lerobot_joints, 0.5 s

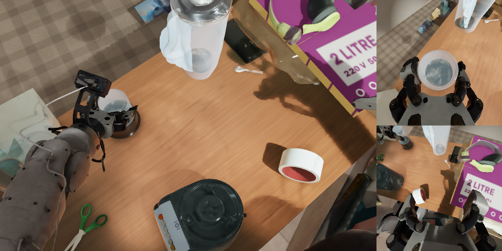R joints -15 34 34 -117 21 -25 45, 355 -444 257, 73 33 -60, 40 -92 -2, 120. L joints 164 76 -141 -60 -22 -13 -1, 652 -13 88, 56 -66 -50, -76 -65 1, 82. Camera 205 45 847, 37 -21 -90, -50 -87 0
{"right_j1.pos": -14.9, "right_j2.pos": 34.3, "right_j3.pos": 34.0, "right_j4.pos": -116.9, "right_j5.pos": 20.9, "right_j6.pos": -25.3, "right_j7.pos": 45.0, "right_grip.pos": 100, "left_j1.pos": 164.0, "left_j2.pos": 76.1, "left_j3.pos": -140.8, "left_j4.pos": -60.2, "left_j5.pos": -22.0, "left_j6.pos": -12.5, "left_j7.pos": -0.5, "left_grip.pos": 68}

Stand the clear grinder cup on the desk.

{"right_j1.pos": -14.9, "right_j2.pos": 34.3, "right_j3.pos": 34.0, "right_j4.pos": -116.9, "right_j5.pos": 20.9, "right_j6.pos": -25.3, "right_j7.pos": 45.0, "right_grip.pos": 100, "left_j1.pos": 164.0, "left_j2.pos": 77.7, "left_j3.pos": -137.7, "left_j4.pos": -59.1, "left_j5.pos": -23.2, "left_j6.pos": -13.2, "left_j7.pos": 1.4, "left_grip.pos": 34}
